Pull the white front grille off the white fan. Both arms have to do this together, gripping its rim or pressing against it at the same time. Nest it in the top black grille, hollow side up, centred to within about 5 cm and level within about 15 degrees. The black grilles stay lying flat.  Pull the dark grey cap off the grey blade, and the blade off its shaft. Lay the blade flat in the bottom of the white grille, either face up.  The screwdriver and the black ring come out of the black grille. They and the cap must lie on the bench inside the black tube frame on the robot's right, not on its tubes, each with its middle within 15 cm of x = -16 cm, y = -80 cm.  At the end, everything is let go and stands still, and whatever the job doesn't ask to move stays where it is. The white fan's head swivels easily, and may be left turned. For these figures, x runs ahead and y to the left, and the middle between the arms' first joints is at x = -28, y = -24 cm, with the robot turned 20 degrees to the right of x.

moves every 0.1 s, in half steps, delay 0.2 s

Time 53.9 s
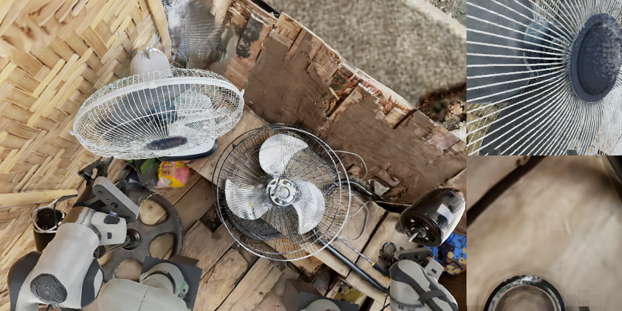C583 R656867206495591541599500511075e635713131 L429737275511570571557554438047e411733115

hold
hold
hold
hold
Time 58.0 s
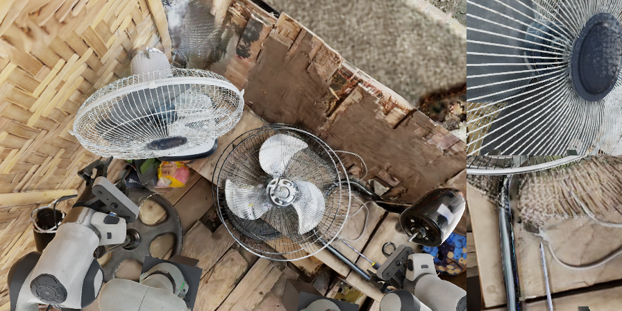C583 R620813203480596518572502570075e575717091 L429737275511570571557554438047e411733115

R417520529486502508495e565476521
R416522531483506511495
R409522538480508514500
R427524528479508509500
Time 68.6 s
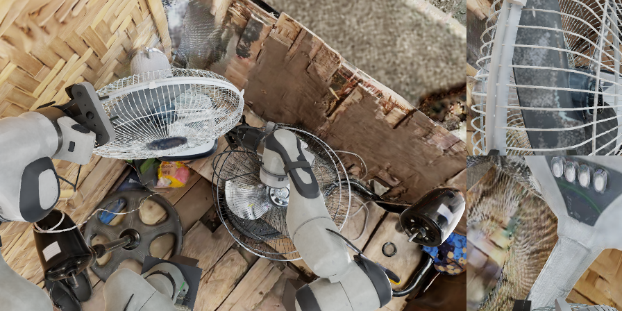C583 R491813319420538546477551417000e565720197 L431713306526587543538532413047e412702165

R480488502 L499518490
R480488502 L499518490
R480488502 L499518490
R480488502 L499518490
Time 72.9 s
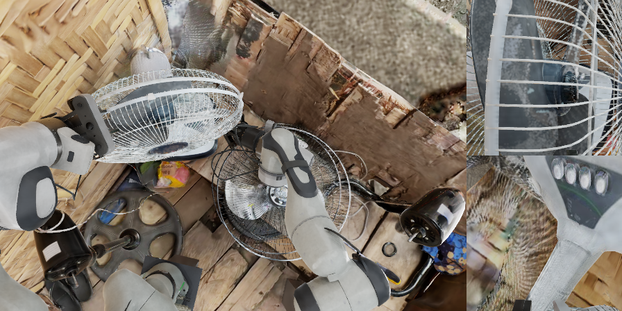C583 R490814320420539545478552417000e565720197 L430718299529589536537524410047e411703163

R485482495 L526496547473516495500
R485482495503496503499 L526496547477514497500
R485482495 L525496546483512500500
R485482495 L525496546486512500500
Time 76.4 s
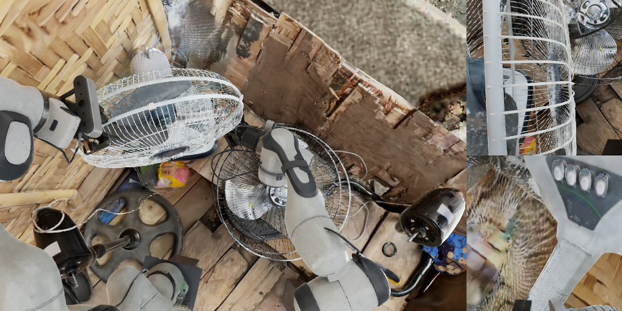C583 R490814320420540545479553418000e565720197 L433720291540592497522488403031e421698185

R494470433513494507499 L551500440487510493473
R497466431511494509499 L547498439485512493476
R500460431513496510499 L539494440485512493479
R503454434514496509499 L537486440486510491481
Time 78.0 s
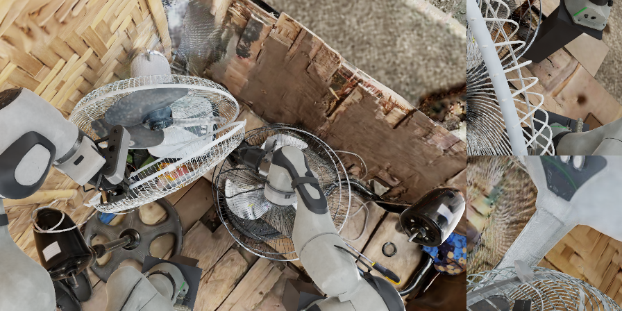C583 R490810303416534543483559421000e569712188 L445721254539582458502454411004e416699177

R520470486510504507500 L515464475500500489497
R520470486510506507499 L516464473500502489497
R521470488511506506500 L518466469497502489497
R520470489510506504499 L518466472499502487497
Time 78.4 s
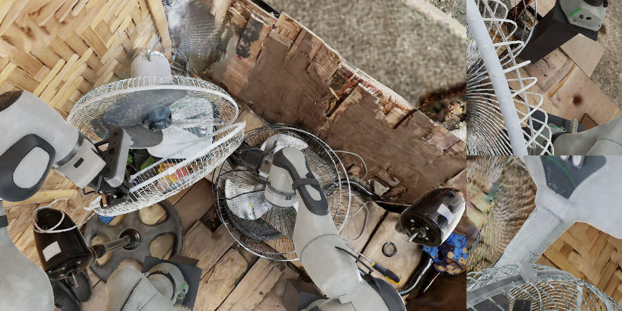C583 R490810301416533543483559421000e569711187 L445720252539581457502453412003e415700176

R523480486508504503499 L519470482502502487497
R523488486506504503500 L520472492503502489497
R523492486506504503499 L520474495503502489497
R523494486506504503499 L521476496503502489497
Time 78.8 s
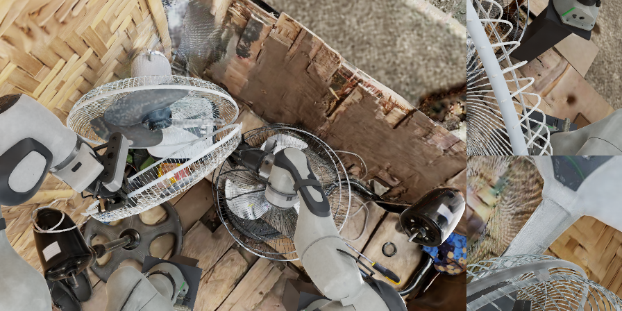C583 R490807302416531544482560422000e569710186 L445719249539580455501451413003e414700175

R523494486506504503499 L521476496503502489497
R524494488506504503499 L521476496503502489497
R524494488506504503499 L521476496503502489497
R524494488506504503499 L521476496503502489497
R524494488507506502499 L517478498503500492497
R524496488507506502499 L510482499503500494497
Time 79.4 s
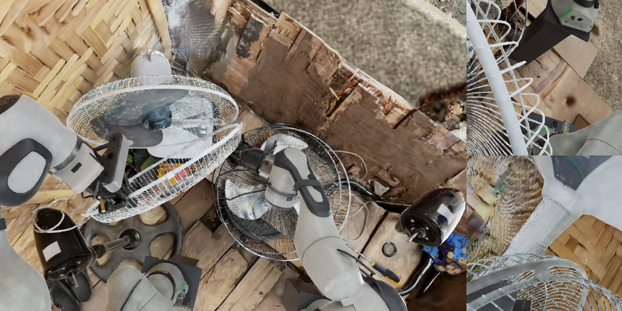C583 R489807302415531544482560422000e569710186 L445719249540580455500451413003e414700175

R521496488506504500499 L506486500
R519498488 L503488503
R517498489 L503490503
R516500490 L501490504
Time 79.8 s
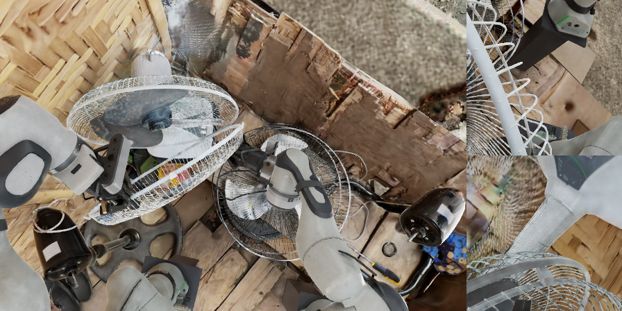C583 R490806301416530545481561423000e570710186 L447717248542579455499451413004e414700175

R516500490 L501492504
R516500490 L501492504
R516500490 L501492504
R516500490 L501492504
R514500492 L501492504
R513500493 L501492504
R507502496 L501492504
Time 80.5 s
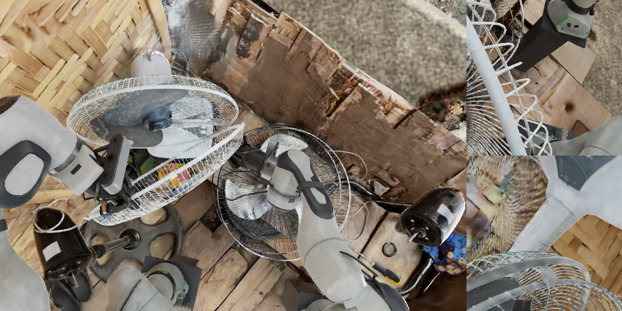C583 R491806301416529545481562424000e570709185 L447717248542579455498451413003e413700174

L500492506
L498494504
L498496504
L498496504
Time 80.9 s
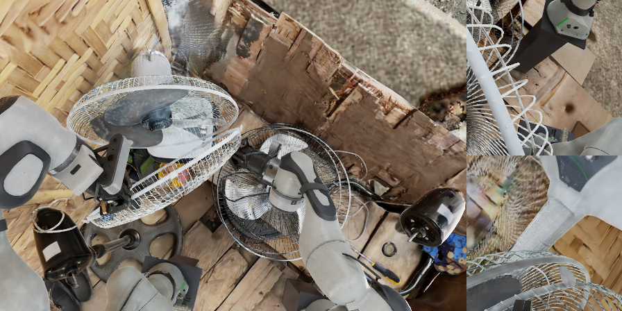C583 R493805300416529546480562424000e571709184 L447717248542579455498451413004e413700174

L498496504
R507510502 L498482504
R516516502 L498468504
R534518481 L511474492504500502497
R549520461 L523486481508502503497
R569504459503494492499 L540502467511502506497
R584482464507490482499 L549514456515504507497
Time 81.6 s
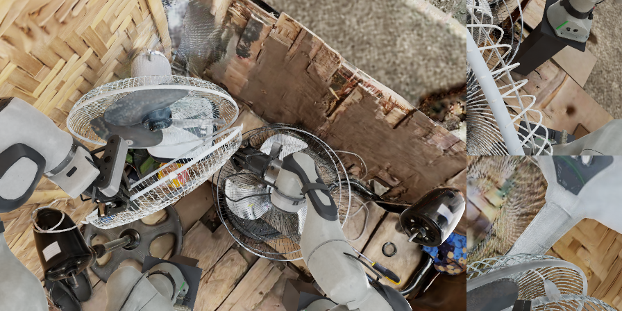C583 R495807299416529546480562424000e572708184 L448714247543579456498453412003e413700174

R583468471509486478499 L543524456517502506497
R585458485510482473499 L541532453517502506497
R586462495509480469499 L536540451518502507497
R576472502506482472499 L529540461518502507497
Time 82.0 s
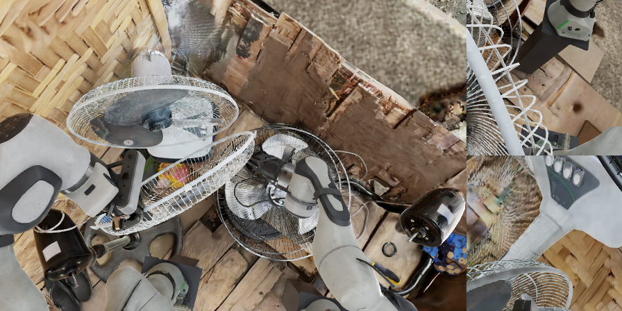C583 R506807295417533544488567427000e576705180 L456712241540582460496458410003e411701168

R578476509506484469499 L532544461520502509497
R582478513506482466499 L535544461521502508497
R573480516503484469499 L530542468518500507497
R577474523505484468499 L533544468520500509497
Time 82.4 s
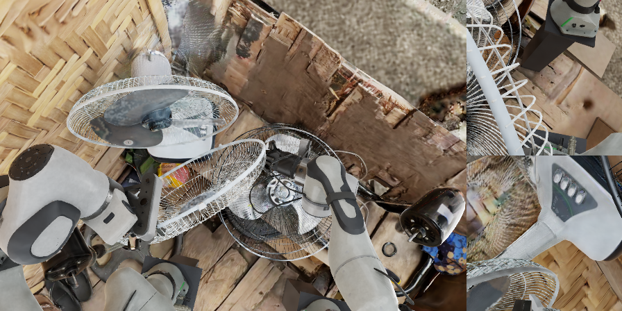C583 R518802295418542539505573432000e580702175 L464714232538586465495464407003e408705159

R581472527506484466499 L535546467522500509497
R572474526505486470499 L529542475521500508497
R574468528506486469499 L532544472522500509497
R577466528508482465499 L533546471522500509497
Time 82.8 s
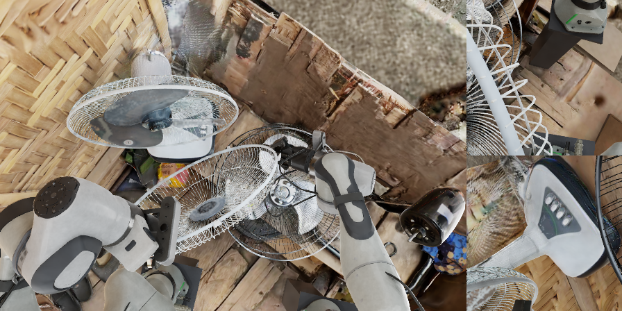C583 R528799296421551535521575437000e583701173 L470717226535588469494470405003e406708152

R563470525505486470499 L526540481521500508497
R567464530506486469514 L532544478524502508497
R571462531508484465505 L537546475525502509497
R560468528505486470500 L529542486523500506497
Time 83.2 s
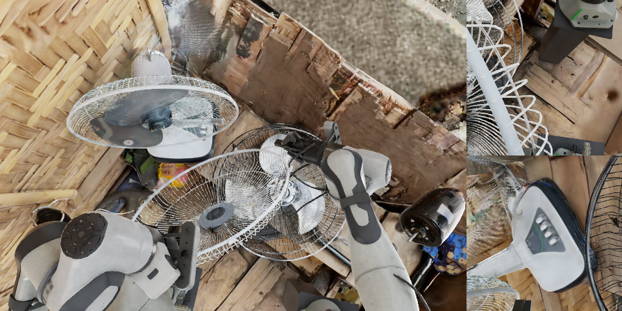C583 R540794299428561532539574445001e585701171 L478721217531592477492478403003e403712145

R562462532506486469500 L533546485524500508497
R566460534508484465505 L537548484525502506497
R556466529506488469505 L530542491523500506497
R557460534506488469511 L536548488525502506497
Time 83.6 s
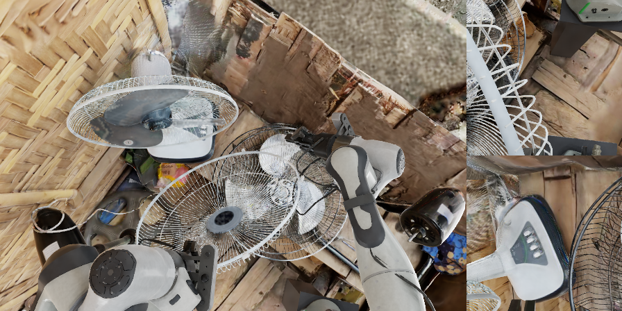C583 R548789302434569530554571455006e586700171 L485726210528595484491486401003e402716140

R560458534508486465506 L540552487527502505497
R553462532506488469506 L535546494524502505497
R554458536508488468507 L538552491525504503497
R557456539508486465507 L543556490525504503497
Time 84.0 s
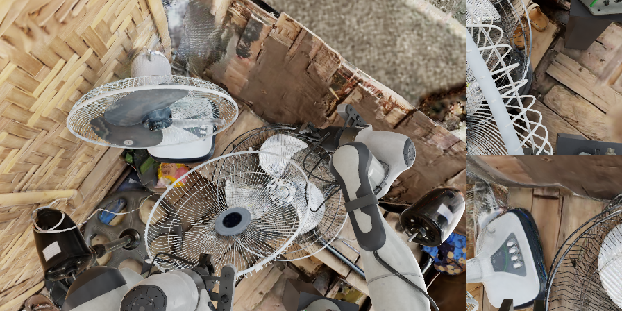C583 R555783305442577529568564465017e586700171 L492732204524597493489496401004e401719135

R552462536506488466507 L538548494523504503497
R551458542508488465508 L541554494524504502497
R553458546509486463508 L545560495525506503497
R547464546509488466507 L541554499524506502497
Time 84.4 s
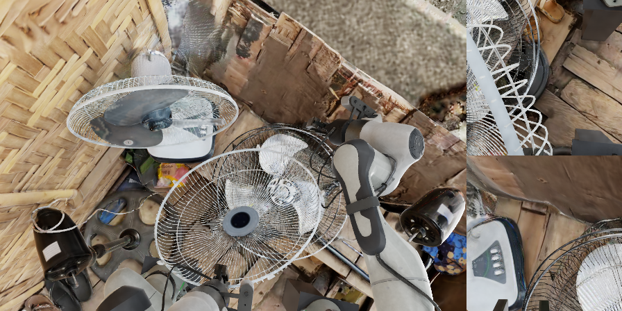C583 R561777308451582529579556474024e587700171 L499740200520598503487505401004e401723131

R547462549511486465510 L541560499525508503497
R550462552511484462509 L542564501525508503497
R547466552511486465508 L540560504524508502497
R547462555512486463509 L539564506524508502497
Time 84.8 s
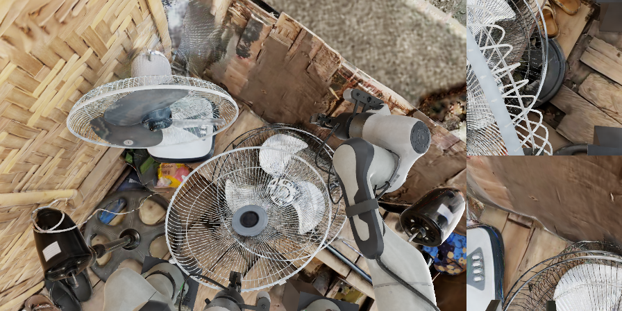C583 R566770311461587531588545484037e587701171 L507749197516598513485515402004e401725128

R548460556512484461509 L539568512525508503497
R544462555511486462508 L536562515525508503497
R544458555511484462509 L535566519525508503497
R543456556512484461509 L536568521525510503497
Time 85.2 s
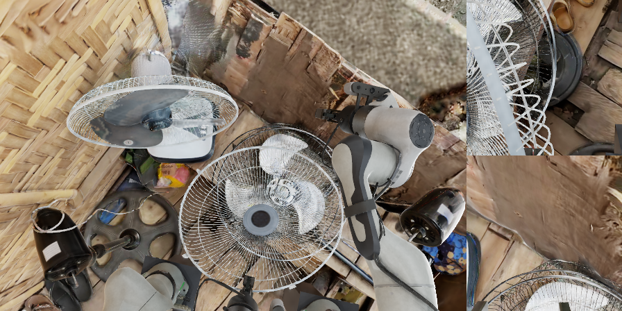C583 R572764315471590533594533494050e586701172 L514760195514597522481525405004e402727126

R541458555512486463508 L535566522525510503497
R543456556514486462509 L535570525524510505497
R544454555514484462509 L538572525524510505497
R543454553514486462508 L538568525523510506497
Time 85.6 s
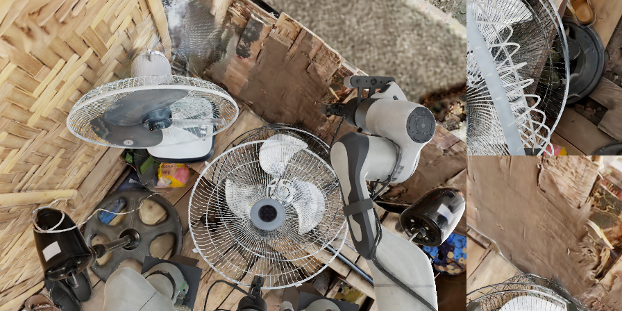C583 R577758319481591537598519504060e586702174 L520772196512594533478535409004e403728124

R532466547509492472500 L540572528521510508497
R520480539505496479500 L545576529520512509497
R515490533502500484500 L543572531520510509497
R514496529503502486500 L545574535520510509497
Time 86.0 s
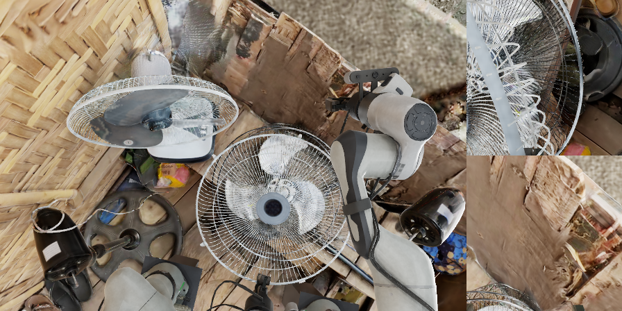C583 R581752323489591541599507512068e586702175 L524784198511590543475544414004e405728122

R515496527502502487500 L544574538521510510497
R514494526503502489500 L542566538518510510497
R514494526503502489500 L539568538520510512497
R514492526503504489500 L539572538520510512497
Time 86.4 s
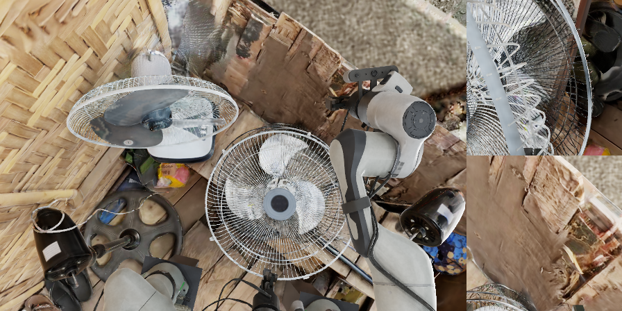C583 R581752324490591541599505513068e585703176 L530796200510586551472551419004e411726121

R512492524503504489500 L533558535518510510497
R511492526503504489500 L529562533517508509497
R511492526503504489500 L528566532517510509497
R514492526503504489500 L522548526513508507497
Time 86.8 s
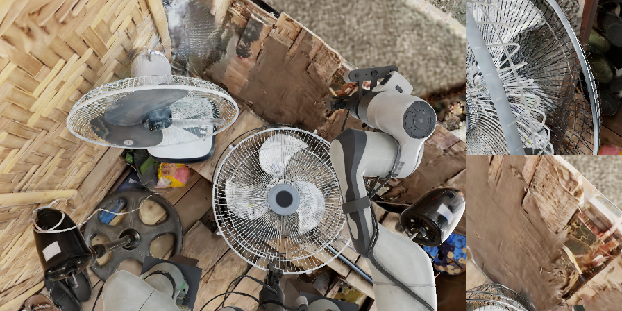C583 R581752324490591541599505514068e585703176 L534808202508582557469556424004e421724120

R514492526503504489500 L517552523510508507497
R514492526503504489500 L512548519506508506497
R514492526503504489500 L510544516504508504497
R512492524503504489500 L508540514503508506497
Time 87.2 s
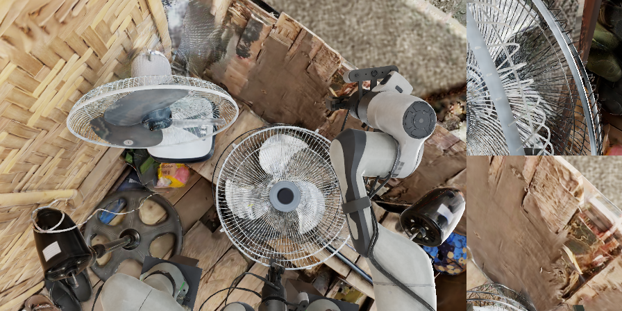C583 R581752324490591541599505514068e585703176 L536817204507579561468559426004e429723118

R508494523503504492500 L507534513503508506497
R504498518502504496500 L507528513501508504497
R504498516 L508520511503508503497
R505498511 L508516511503508503497e524492508
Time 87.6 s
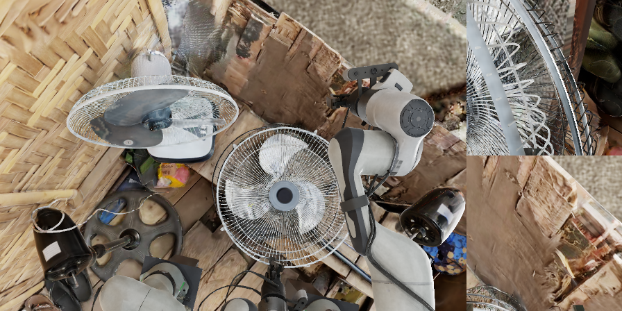C583 R582751325493591541599502514068e585703177 L537824205507579561467560427004e434722119

R504498510 L508516509503510506497
R503498509 L508516509503510506497
R503498509 L508518506500510506497
R503498509 L508516506500510506497
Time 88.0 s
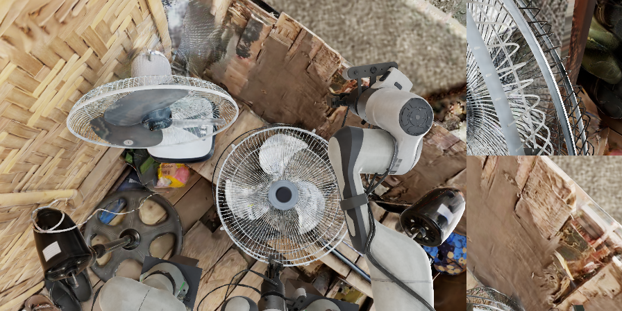C583 R582751326493591542599501514068e585704178 L537828205507578562468560427004e437722118

R504498507 L508510506500510506497
R501498504 L508506503498510504497
L510504502498510504497
L508502500497510506497
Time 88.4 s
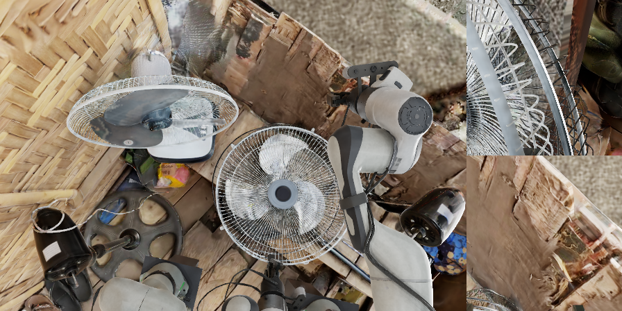C583 R582751327494591542599501513068e585704179 L537830206507578563468561428003e439723118

L508502500497510506497
L508502500497510506497
L508502500497510506497
L508502500497510506497
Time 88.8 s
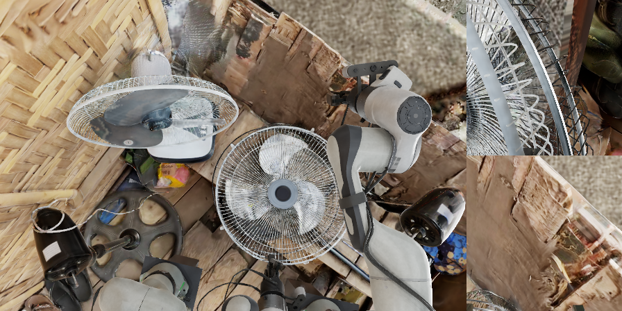C583 R582751327494591542599500512068e584704179 L537830206507577563468561428003e439723118

L508502500497510506497
L508502500497510506497
L507500502498510504497
L507498502500508503497
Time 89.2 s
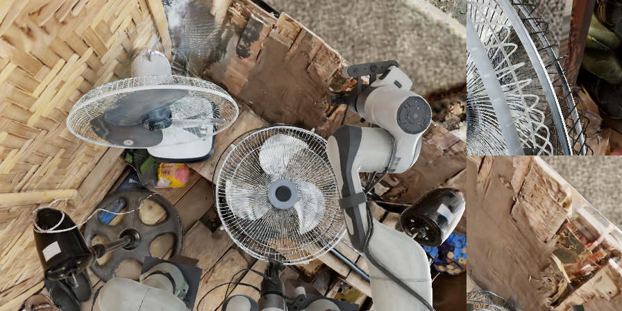C583 R582751327495591542599500512068e584704179 L537830206507578563468561428003e439722118

L506494503500506503497
L504492504500506503497
L504492504503506503497
L504492504503506503497
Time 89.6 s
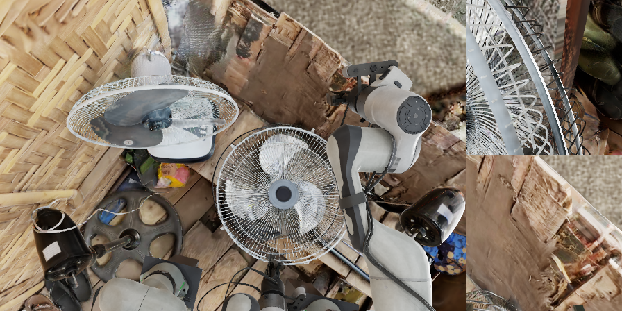C583 R582751327495591542599500512068e584704179 L537831206507579561466560427003e440721119

L504492504
L504492504
L504492504
L504492504
L506492503
L506492503
L504494502
L503496500
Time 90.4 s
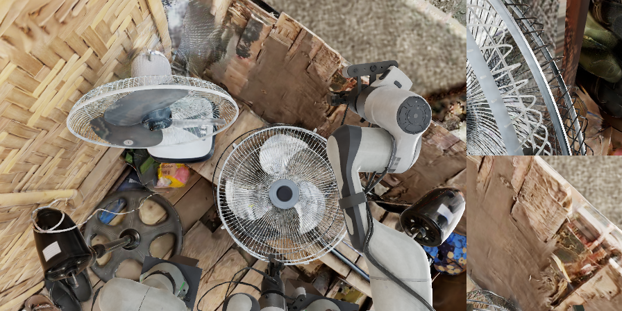C583 R582751327495591542599500512068e584704179 L537831206507578562464560428004e440721119

L503496500
L503496500
L503496500497500500497
L503496500494500500497
L501498499492500500497
L500502494490500501497
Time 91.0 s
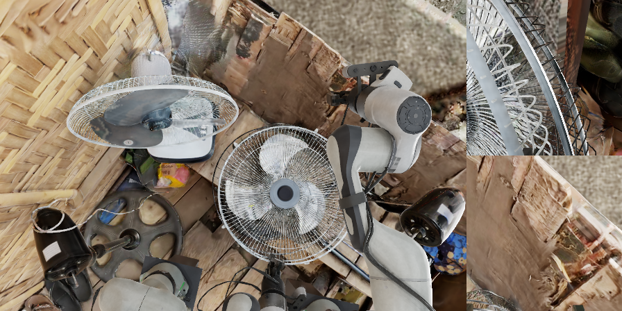C583 R582751327495591542599500512068e584704179 L537830207508578562463560429004e440721120

L500502494490500501540
L499504493493498501540
L499496493496498501540
L497488491496496501533
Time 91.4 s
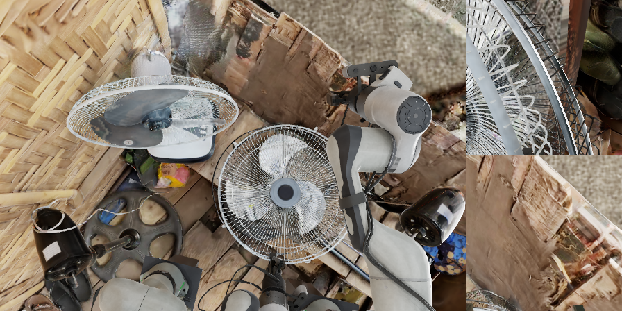C583 R582751327495591542599500512068e584704179 L538830207508580560463558428004e441719121

L496482490496496501520
L493478484496494501507
L489486483497494503500
L485494481497492503500
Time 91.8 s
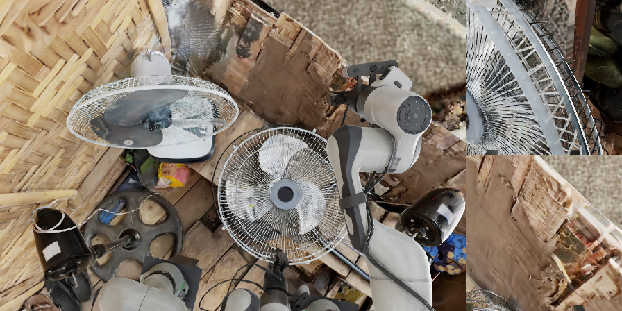C583 R582751327495591542599500512068e584704179 L540827208510580559462558428050e440718122

L483500486497492503500
L482502490498492504500
L482504490498492504500
L482504490498492504500
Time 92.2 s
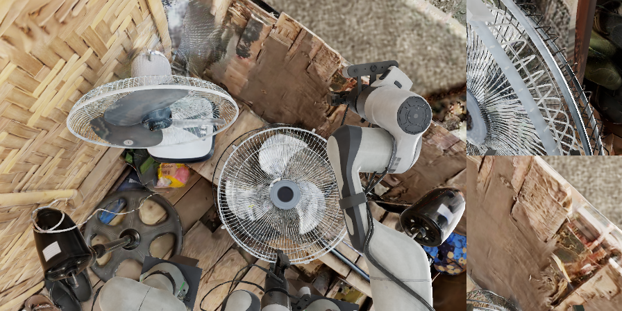C583 R582751327495591542599500512068e584704179 L541825207510580558462557428051e439718122

L483504488498492504500
L483504488497492503500
L485504490497492503500
L485504490497492503500
L483504488497492503500
L483504488497492503500
L483504488498492504500
L483504488498494504500
L483504488498494504500
L483504488497492503500
L483504488499492501500
L483504488499492501500
L483504488499492501500
L483504488499492501500
L483504488499492501500
L487504490499492501500
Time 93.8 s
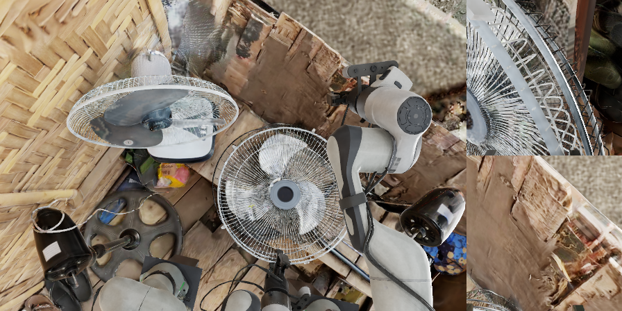C583 R582751327494591542599500512068e584704179 L540825207510581558461557428051e439718122

L490502493500494500500
L496500496
hold
hold
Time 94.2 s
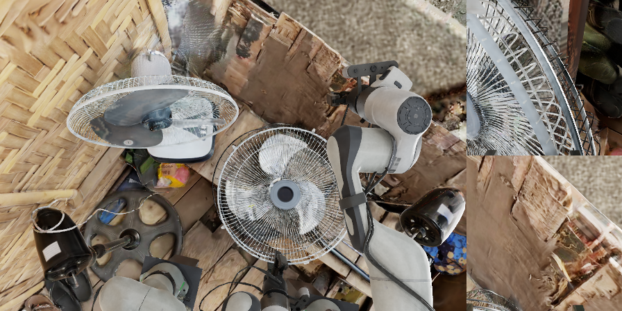C583 R582751327494591542599500512068e584704179 L539826206508581558462556427051e438718123

hold
L497486491
L498474483
L500444486
L503420494
L504418504
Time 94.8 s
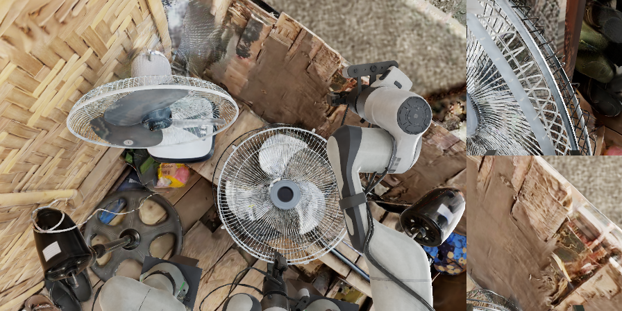C583 R582751327494591542599500512068e584704179 L538825205507581558462556426051e437718123

L497414525503500497500
L489414541
L481412552503500500500
L482432545
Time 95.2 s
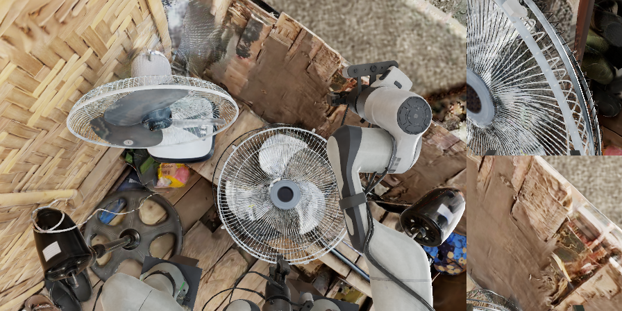C583 R582751327494591542599500512068e584704179 L539813204507582557465555424051e430718123

L469438546503500497500
L457442547503498497500
L442440555502496496500
L444454548
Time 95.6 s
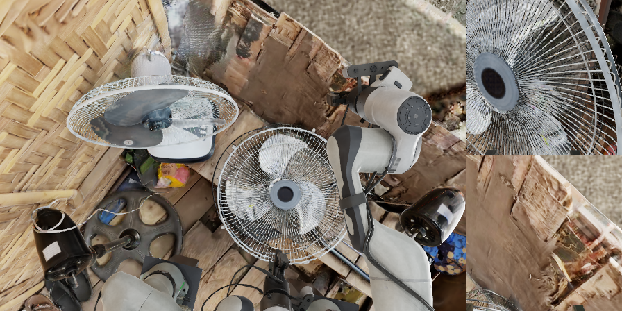C583 R582751327494591542599500512068e584704179 L537804209508583555467555423051e426719123

L438456551504498496500
L432456554504498496500
L424452559503496494500
L434460550504496496500
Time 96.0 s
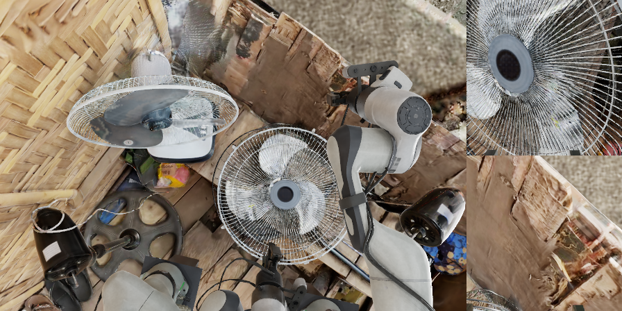C583 R582751327494591542599500512068e584704179 L530795216509584553472554420051e420721123

L432458551503496494500
L430456551503496494500
L424452556503496494500
L435462548504498496500
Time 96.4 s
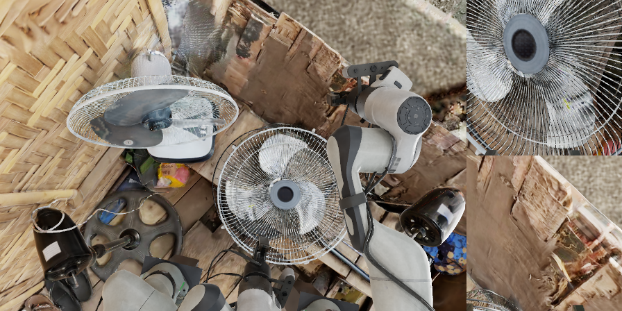C583 R582751327494591542599500512068e584704179 L522789222511585552477553418051e414725121

R485502495501502499500 L434462547504496496500
R468502489 L430458548504496496500
R451504481504504499500 L424452554502494496500
R455502479 L434460550503496497500
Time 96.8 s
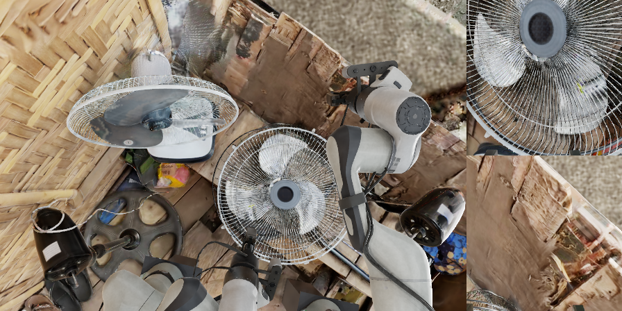C583 R582751327495591542599500512068e584704178 L515782228513585551482553417051e410728120

R443504472506504503500 L430456551503494497500
R433504465506506503500 L427454554503492497500
R422506459507506502500 L420448558503492497500
R433506465506506503500 L431454550504492499500
